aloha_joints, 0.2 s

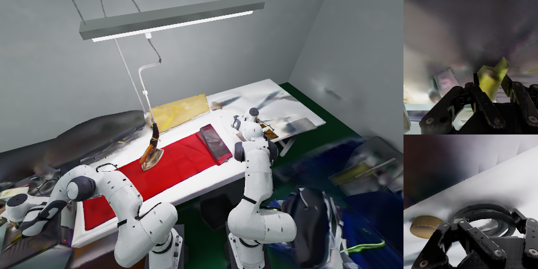R joints -8 72 -7 -59 19 160 -19, 860 -408 12, 50 -6 -87, 13 99 0, 70. L joints 41 77 54 -77 -55 150 -22, 88 1027 30, -25 43 -87, -87 -49 1, 40. Camera -108 -2 1089, 63 -1 -78, -5 -100 -3
[0.715, 1.350, 0.940, -1.348, -0.960, 2.622, -0.389, 0.46, -0.143, 1.259, -0.116, -1.023, 0.328, 2.790, -0.329, 0.80]

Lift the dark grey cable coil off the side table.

[0.719, 1.355, 0.936, -1.345, -0.965, 2.629, -0.397, 0.63, -0.143, 1.259, -0.116, -1.023, 0.328, 2.790, -0.329, 0.34]
